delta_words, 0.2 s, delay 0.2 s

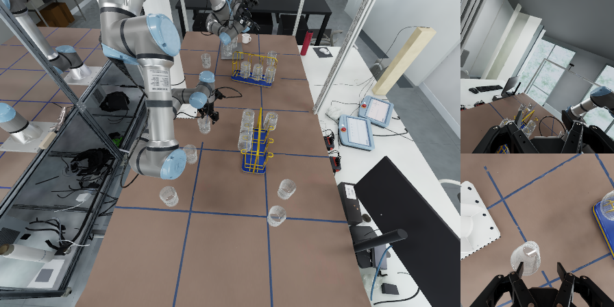R -126 885 865, -5 100 3, 83 5 -55, 80. L 120 470 1127, 27 7 -96, -83 -50 -27, 88. Camera 1004, 1 82 57, 100 -1 0

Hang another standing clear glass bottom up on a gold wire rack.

R left 1 down 11 away 1 tipaway 0 close 40 L right 0 close 1
